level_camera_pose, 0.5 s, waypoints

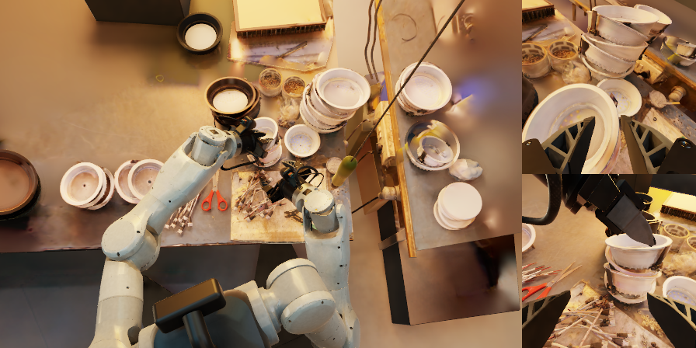R 38 1211 392, -50 60 63, 78 0 63, 80. L 13 1204 502, 63 67 40, 68 -24 -69, 27. Camera 1377, 0 95 31, 100 0 0
R510803348450560563578500563080 L503801376563567540568476431027

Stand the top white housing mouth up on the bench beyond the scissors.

L506806376563567539568476431026
